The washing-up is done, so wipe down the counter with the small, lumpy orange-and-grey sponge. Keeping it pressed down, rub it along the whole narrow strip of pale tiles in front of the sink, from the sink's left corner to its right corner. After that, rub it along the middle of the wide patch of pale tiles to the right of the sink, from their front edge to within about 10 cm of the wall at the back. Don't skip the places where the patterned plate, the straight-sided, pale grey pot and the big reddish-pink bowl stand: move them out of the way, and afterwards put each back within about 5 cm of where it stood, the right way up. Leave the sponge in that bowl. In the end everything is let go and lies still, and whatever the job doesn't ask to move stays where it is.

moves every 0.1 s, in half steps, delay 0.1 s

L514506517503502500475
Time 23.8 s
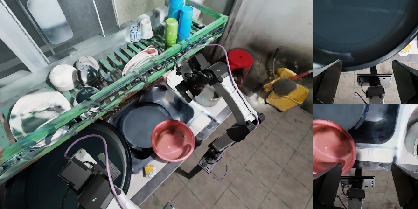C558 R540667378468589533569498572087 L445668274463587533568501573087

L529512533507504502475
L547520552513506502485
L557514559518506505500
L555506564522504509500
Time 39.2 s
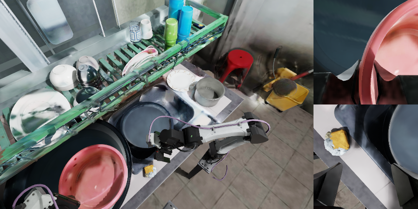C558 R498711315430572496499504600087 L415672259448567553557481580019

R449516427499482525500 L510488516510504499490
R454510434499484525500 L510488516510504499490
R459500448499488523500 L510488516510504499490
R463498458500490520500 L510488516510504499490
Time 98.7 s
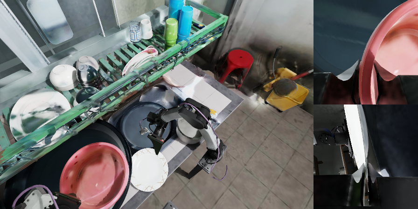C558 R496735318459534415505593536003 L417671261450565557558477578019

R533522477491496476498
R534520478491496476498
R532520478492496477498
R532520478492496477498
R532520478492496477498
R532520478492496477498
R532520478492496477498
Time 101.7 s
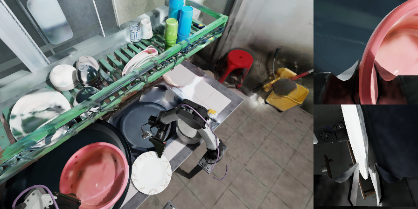C558 R501737315465535413517594530027 L417671261450565557558477578019

R497506503524498499500
R498506518525498503500
R499508534522498506500
R510506560524500505500
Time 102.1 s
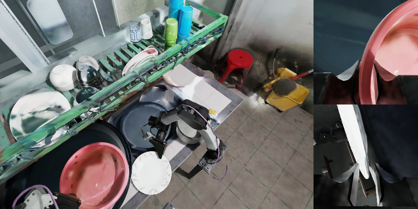C558 R502737314467539414521592534027 L417671261450565557558477578019

R519504584527498505500
R522488590524500505500
R519472581520498506500
R519456551510496504500
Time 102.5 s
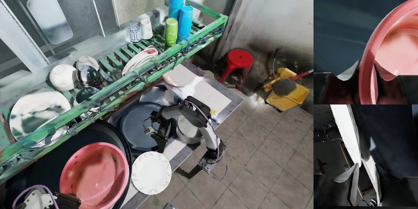C558 R505737324467547418522588542027 L417671261450565557558477578019

R512440533504498504500
R505424517
R500408508501500507500
R493404510501502510500
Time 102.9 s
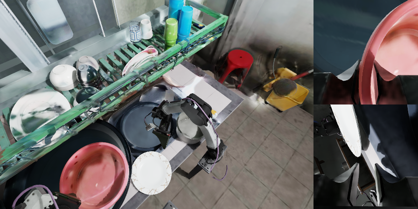C558 R508733327471549418523587544027 L417671261450565557558477578019

R488406508504504513500
R490428507503504511500
R493448507501504510500
R491460508501506510500
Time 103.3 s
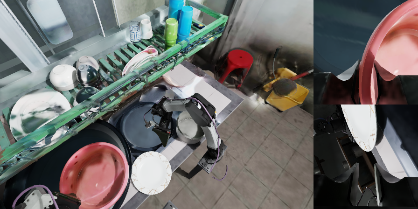C558 R508725328471550418522587545027 L417671261450565557558477578019

R490464510503506511500
R487466510503506511500
R487466510503504511500
R487466510504504513500
R487466510504506513500
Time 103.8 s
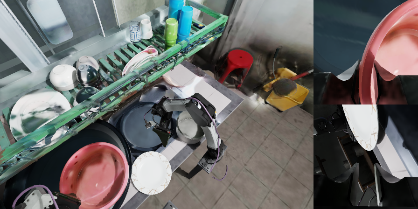C558 R508724327472549418523587544027 L417671261450565557558477578019

R487466510504506513500
R487466510504506513500
R487466510504506513500
R487466510504506513500
R487466510504506513500
R487470510503504511500
R488480508501504507500
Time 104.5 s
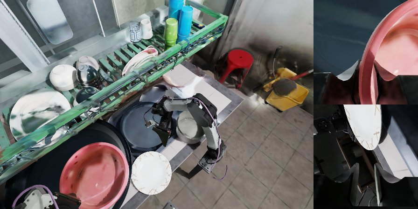C558 R508722328470550419521587546027 L417671261450565557558477578019

R491488505
R494492503
R494492503
R494492503
R494492503
R494492503
R496492501
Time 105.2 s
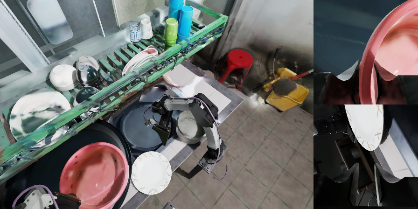C558 R507721329469551419519586547027 L417671261450565557558477578019

R497494500
R496496498
R497496497
R499496499
R499496499
R499496499
R499496499
R496496498
R497498500
hold
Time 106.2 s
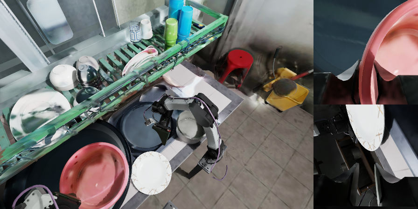C558 R507720329468550419519587546027 L417671261450565557558477578019

hold
hold
R496490507503504506540
R493482515508508512540
R488464531519514520540
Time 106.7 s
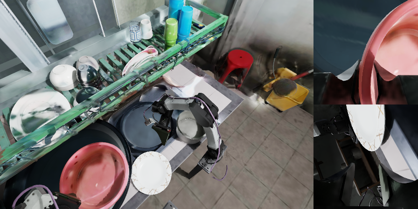C558 R507720329467550420519587546055 L417671261450565557558477578019

R482452542529518528521
R480450552536522532514
R482458556539522529500
R488470566542524524500
